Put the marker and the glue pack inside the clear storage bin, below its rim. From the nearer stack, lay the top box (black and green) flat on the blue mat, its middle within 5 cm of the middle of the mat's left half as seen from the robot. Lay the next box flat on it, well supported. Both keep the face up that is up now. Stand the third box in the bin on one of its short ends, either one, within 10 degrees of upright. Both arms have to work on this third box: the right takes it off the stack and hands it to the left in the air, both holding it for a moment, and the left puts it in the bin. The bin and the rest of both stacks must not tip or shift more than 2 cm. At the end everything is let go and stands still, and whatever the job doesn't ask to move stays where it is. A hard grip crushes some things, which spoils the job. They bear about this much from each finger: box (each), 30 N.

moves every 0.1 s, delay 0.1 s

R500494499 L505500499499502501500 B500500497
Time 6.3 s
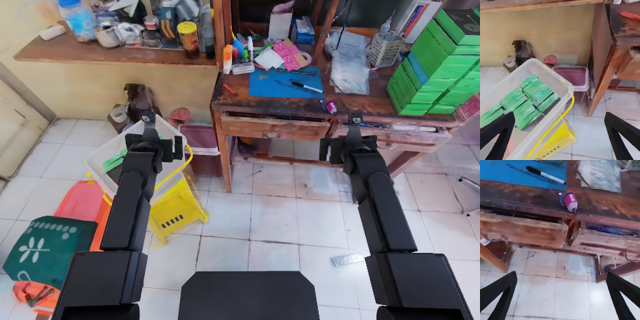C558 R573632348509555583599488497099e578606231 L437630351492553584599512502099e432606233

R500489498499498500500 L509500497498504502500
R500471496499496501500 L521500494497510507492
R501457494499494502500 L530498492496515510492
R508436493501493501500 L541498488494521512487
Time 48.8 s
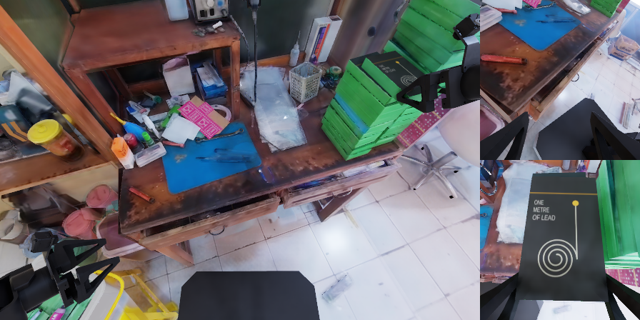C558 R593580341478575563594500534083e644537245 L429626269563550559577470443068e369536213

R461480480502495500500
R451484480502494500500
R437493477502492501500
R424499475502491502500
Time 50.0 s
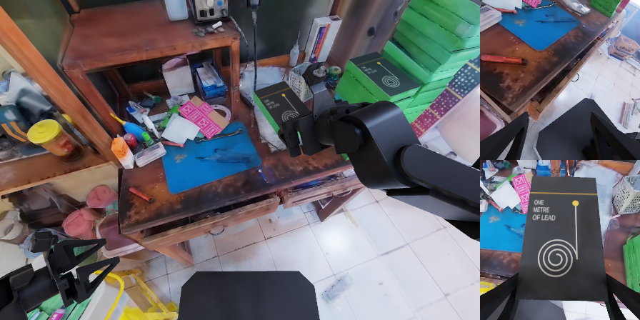C558 R527590324470572562589498545083e611572274 L429626269563550559577470443068e369536213

R438542490497498500500
R439542491497498500500
R440541492498498499500
R441541492e443528492
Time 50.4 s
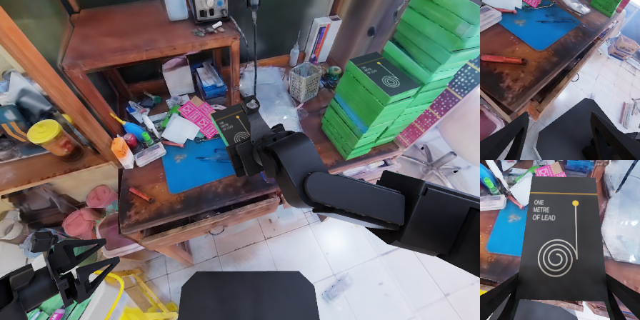C558 R501604321467573560588500548083e588584278 L429626269563550559577470443068e369536213

R441542492497499499500e443526487
R442544491496499500500
R453544495
R461545496497500498500
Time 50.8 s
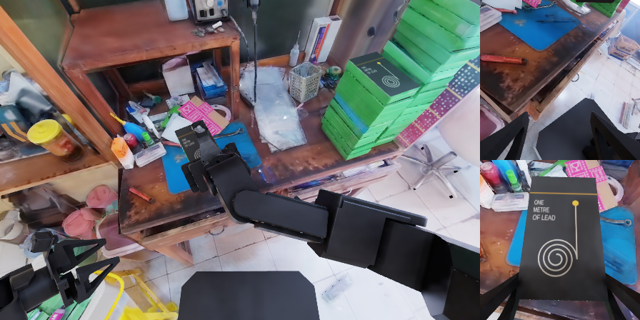C558 R477618319465572560587500550083e565593275 L429626269563550559577470443068e369536213

R473547496496500498500
R482545498497501498500
R494540499497502498500
R499535498497501499500
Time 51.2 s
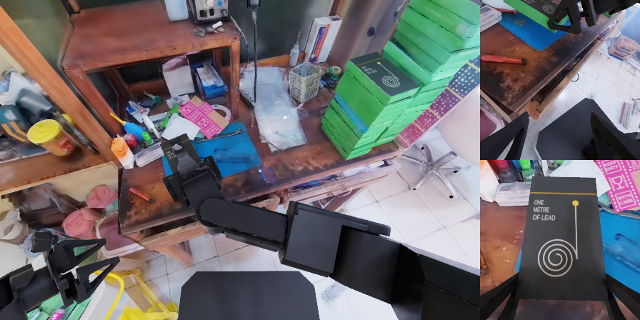C558 R464632319466572560586499551083e553596272 L429626269563550559577470443068e369536213

R502524499497501500500
R504517499497502500500
R502508499
R501504498498502501500
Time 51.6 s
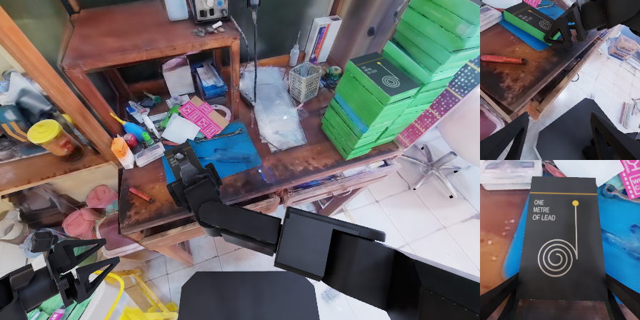C558 R464640320467573559586497551083e551597270 L429626269563550559577470443068e369536213

R501502497498501501500
R500502498
R501502498498501501517
R501502498498501501517
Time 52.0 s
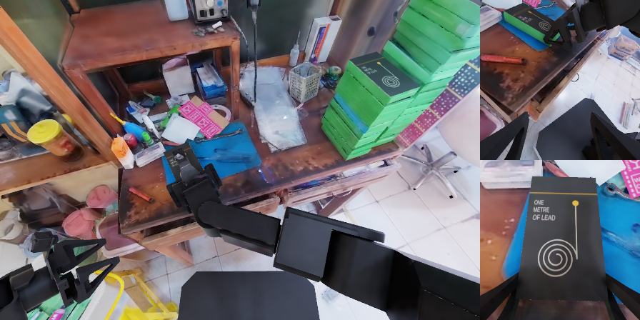C558 R464641319467574559586497551086e551597270 L429626269563550559577470443068e369536213

R501501498498501501512
R500501498
hold
hold
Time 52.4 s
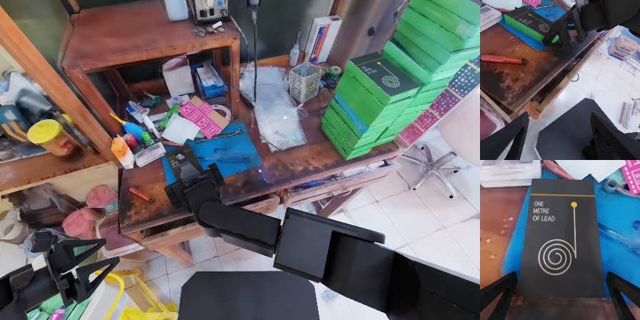C558 R464641319467574558586499550099e551597269 L429626269563550559577470443068e369536213

hold
R501495499
R501490498
R504474497
R508462497
R516454501504498502500
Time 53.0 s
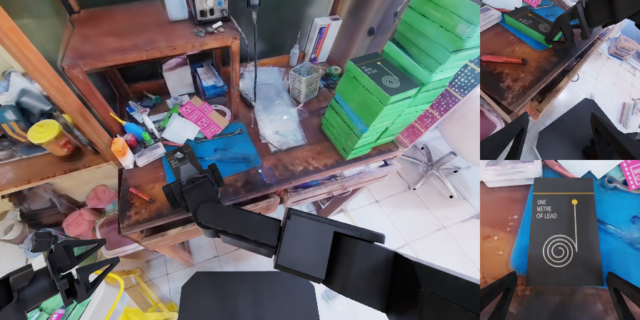C558 R465637316468577555587501549099e552597270 L429626269563550559577470443068e369536213

R529455508505499500500
R545456516505499500500
R550458517504498500500
R560459520504500500500
